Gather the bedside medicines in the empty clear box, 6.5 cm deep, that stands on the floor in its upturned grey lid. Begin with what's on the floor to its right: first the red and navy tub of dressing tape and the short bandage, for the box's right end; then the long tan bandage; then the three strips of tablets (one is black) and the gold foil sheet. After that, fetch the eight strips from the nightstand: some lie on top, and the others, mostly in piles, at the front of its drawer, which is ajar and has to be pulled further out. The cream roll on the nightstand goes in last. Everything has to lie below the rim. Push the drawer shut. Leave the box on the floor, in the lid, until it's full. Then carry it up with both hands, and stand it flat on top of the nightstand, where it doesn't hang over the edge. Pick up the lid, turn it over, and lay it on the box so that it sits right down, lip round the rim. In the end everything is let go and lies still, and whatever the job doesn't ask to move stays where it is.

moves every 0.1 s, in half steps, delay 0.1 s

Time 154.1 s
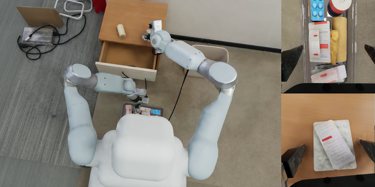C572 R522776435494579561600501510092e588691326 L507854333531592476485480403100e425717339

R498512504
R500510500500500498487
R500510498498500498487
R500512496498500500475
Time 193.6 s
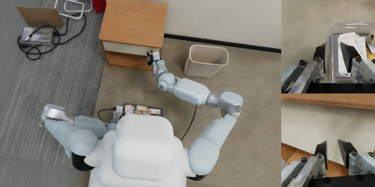C572 R518795419473541587595500530021e610732306 L469861338509576564599501485024e390750299

R488498463
R483502472
R487508473
R489508475
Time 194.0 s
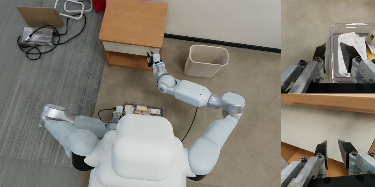C572 R517793415473540587595500530021e611732305 L469861338509576564599501485024e390750299

R489508471
R489506473
R489506473
R487506473
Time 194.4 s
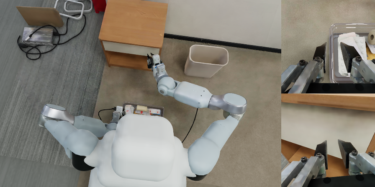C572 R517793412473540587595500530021e612732304 L469861338509576564599501485024e390750299

R487508477
R488510483
R493510489
R493510489
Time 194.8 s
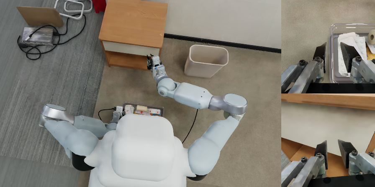C572 R517792410473540587595500530021e613732304 L469861338509576564599501485024e390750299

R493510489
R493508491
R495504494
R496502498
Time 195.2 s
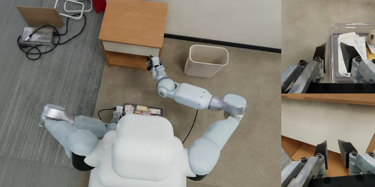C572 R516794409472541587595500530021e613732304 L469861338509576564599501485024e390750299

hold
hold
R508524485496502500500e501508494
R528586445488512501500e504528481
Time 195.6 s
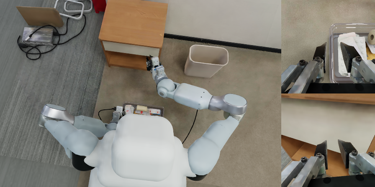C572 R516794408472541587595501531021e613734302 L469861338509576564599501485024e390750299

R553662381478524500500e504554463
R568722311466532500500e504574445
R543650362474520501500e502550460
R548648334472522499500e503550453
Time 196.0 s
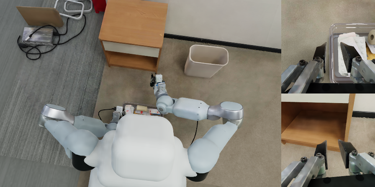C572 R527828381487556582599504513021e613743295 L469861338509576564599501485024e390750299

R574660280468536498500e503558439
R550638311470522497500e502546449
R541604320472518497500e503536453
R553584323473524495500e503534453
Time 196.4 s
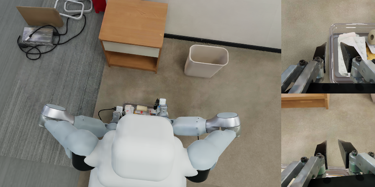C572 R539850349503569573600504492021e614752286 L469861338509576564599501485024e390750299

R541582326473516495500e501530456
R514532424488506499500e500512480
R505504487
hold
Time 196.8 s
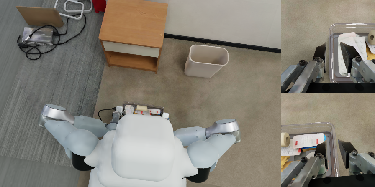C572 R544861327509577563599500485021e614756280 L469861338509576564599501485024e390750299

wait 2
R502510502 L500512498
R504522500 L498522498
R508534497 L496534496
R508542495 L494540497
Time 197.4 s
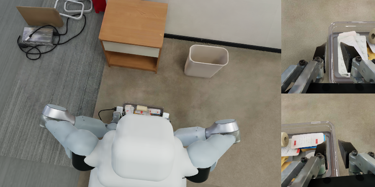C572 R544864327509577563599501485021e613757279 L470864339510576564599500485024e391752299

R508544495e488524479 L495544494
R506542495e489524477 L496542496
R504530498 L496530498
R498516500500500498489 L498516498498500500485
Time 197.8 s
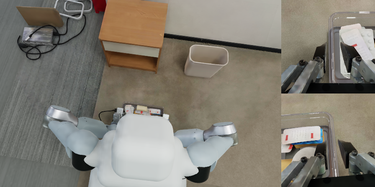C572 R545872327509577563599500485021e612760277 L469871338509576564599500485024e394755299

R494508503500500498489 L502508498500500500485
R496506500500500500481 L504504500500500500479
R502504500500500500487e500506484 L500504498500498500487
R504504498500500500494e502506482 L498502500500498500495e497504490
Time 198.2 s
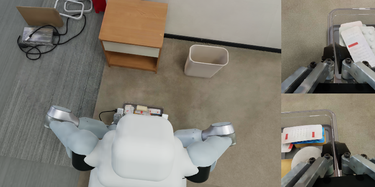C572 R544872327509577563599500486004e610761277 L470872338510576564599500485004e394756299

R502504498
R500498496 L500496498
R500492496 L498490498
R500478498 L498476498
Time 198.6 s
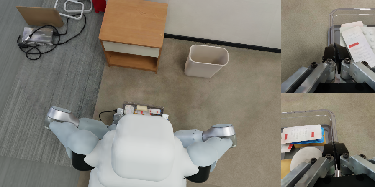C572 R544872327509577563599500485003e611761275 L470872337509576564599500486003e394756298

R500466502 L500466502
R500474504 L501474506
R500490504 L501486506
R500496502 L499494506
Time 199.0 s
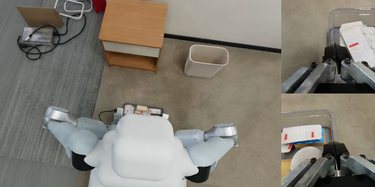C572 R545868327509577563599500485003e613760275 L470868337509576564599500486003e392754298

R500498504 L499494506
R500498504 L499496506
R500498504 L499496506
L498496504
L500496504
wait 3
R502482514 L499482512
R501466528 L499466524
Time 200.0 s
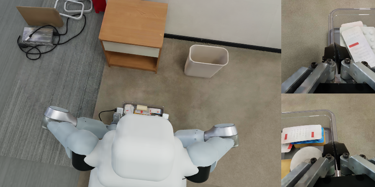C572 R544867328509577563599500486003e614758276 L470867338509577564599500486003e391753298

R500442550502498500497 L499442542500496500497
R501428562500496500497 L500430550
R502416570502496500497 L500416558502494500497
R498410575502496500497 L496410559502494500497
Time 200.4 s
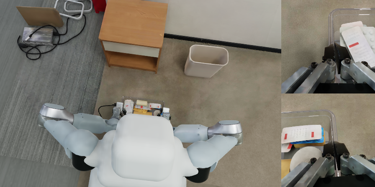C572 R544854339507577563599500489003e617752280 L470854347507577564599500488003e388747300

R498406573502496500497 L496406557502494500497e473464495
R498400575502494502497 L497402561502494500497e473466491
R498398573 L496402557502494498497
R494396573502496502497 L492398557502494498497
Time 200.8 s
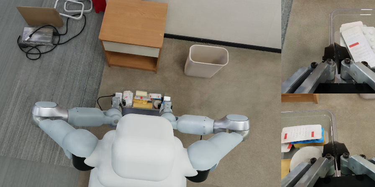C572 R544837352505578563600500492003e621743284 L469836357505577564600500492003e384739300

R492394569 L490396559
R493392565 L493396561
R492390557 L491394561
R490390553504504500497 L489392562504502500497e481464490
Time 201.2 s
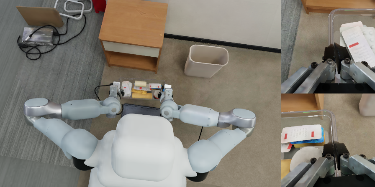C572 R542817363504578563600500494003e622735289 L467816368505577563600500493003e380731301

R488388552 L487392562504504502497e481466488
R485390550502504500497 L485394560502504500497
R487388550504504500497 L486392560
R487386550504504500497e487442546 L485390562504504500497
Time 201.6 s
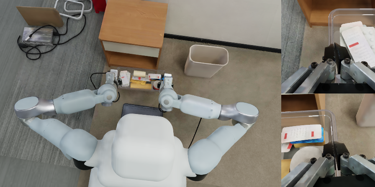C572 R540797372506578562600499491003e621728296 L465796379507577563600500490003e377723300

R487388550504506502497e485432548 L487390562
R488386552504504500497 L485390564504504500497
R488388552504504500497 L487392562
R488386552504504500497 L485392562502502500497e504478514
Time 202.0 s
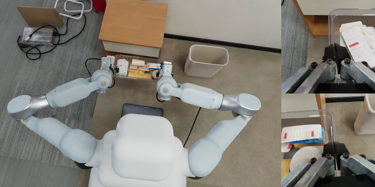C572 R538776380508578562599499488003e617716304 L463775389509577563599500486003e376717302

R488398554504506502497e476412539 L485402566502502502497
R490406557504506502497e476402535 L488412572504502500497
R494432559 L489440568
R494456559 L491462561
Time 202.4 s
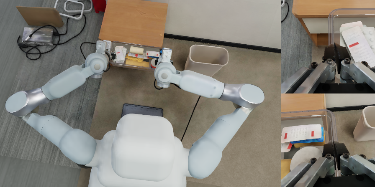C572 R535759390509577563599500485003e613703310 L461758402510576564599500484003e377713305

R494480557e476452519 L490484559e515476527
R497486561e474444519 L491490561e515472527
R499492563 L493498563
R499498561 L493504561
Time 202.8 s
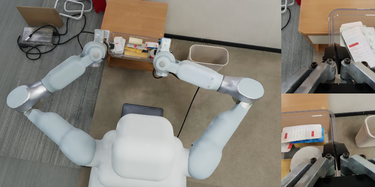C572 R534756400509577563599501485003e609696313 L460756412510576564599500485003e380710310

R497500561 L493506561
R497500563e468470520 L493504561e521476528
R497502563e466468520 L493506561e521468528
R499498563 L493502563
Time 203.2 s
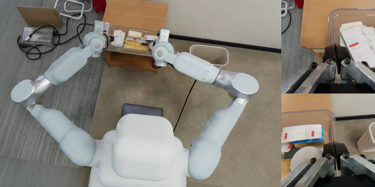C572 R533757413509577563599501485003e603693318 L459756425510576564599500485003e385707316

R499498561 L493504563
R499500561 L493506561
R497502561 L491506561e529460527
R495502561 L491506561e531454529
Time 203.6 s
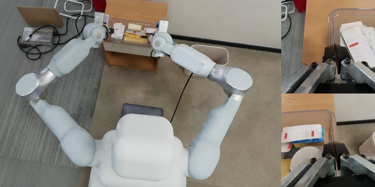C572 R533757425510577563599500485003e597692321 L459756437511576564599499484003e390704321

R495502561 L489502562
R497502561 L491504561
R497518549 L493520549e533474525
R498532536 L492534537e526476519
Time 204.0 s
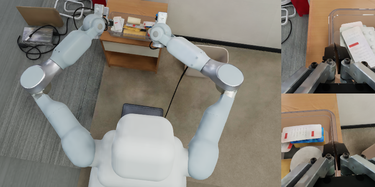C572 R532757437510577564599500485003e591693325 L458757448511576564599499485003e396698326

R498534516 L492534519
R501524506e491500505 L495524507
R500510502500500498514e494492503 L496512502500500502514
R502504500500500498513 L498510502500500500513e506470501
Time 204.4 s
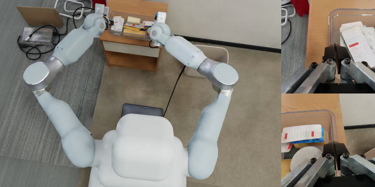C572 R532762439510577563599500485004e588694326 L458761450510576564599500485004e398695327

R502504500500500500517 L498508500498500500517e508462501
R500502500500500500510 L494504501498500504509
R498488500500500500506 L496490500500500502505
R498474500 L498480500
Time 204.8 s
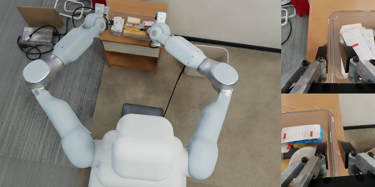C572 R532762439510577563599500485021e588693326 L457760450510576564599500485020e399690327

R500442500 L500450498e506450495
R498420500 L498424500e509436493
R508444485502492502500 L496442504
R518484466504484502500 L496482502
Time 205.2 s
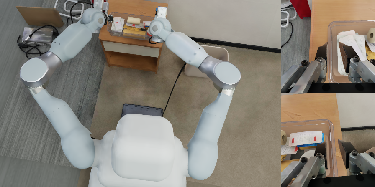C572 R532750438508576564599500487021e591689324 L458749451511575565599500484020e400684327

R527512451502480500500 L494510499
R516512448502478500500e568482456 L496508498e512466499
R516510448504478500500e563478453 L498508498e516458498
R523508449504478500500 L492500501
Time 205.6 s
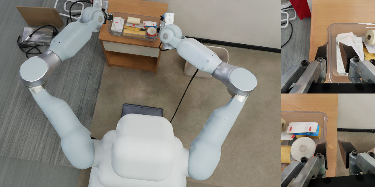C572 R538752429499575566600501501021e604687316 L458750450510576564599500484020e400681326

R520512447502478500500 L496500500
R521510449502478500500
R518510448502478500500 Le516464498
R522512447504480500500e548484444 Le518458498
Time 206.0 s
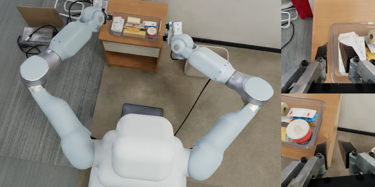C572 R542753419489573567599500516021e615686306 L458750450511576564599499484020e402678326

R510508467502488500500e524474465 L494496503
R511506471500488500500
R509504471502486502500
R519510470502488500500 Le516470498
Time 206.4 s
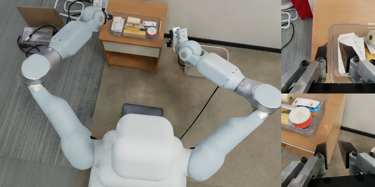C572 R545754413482572567597500526021e621683299 L457750450510576564599501484020e403674326

R506508479500492500500e510480481 Le520464498
R504504483500494500500e504472483 L498496500
R506500485502494500500 L498500500
R508504483500494500500
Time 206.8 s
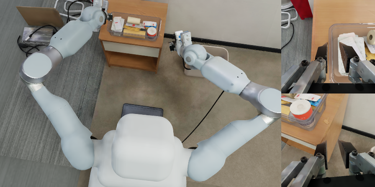C572 R547755409479571567595500531021e624682294 L457750450510576564599501484020e405671326

R506504485500494500500 Le516474498
R506502485502494500500e504482483 Le520470498
R506504485500494500500e504478483 L498496500
R507502487500494500500
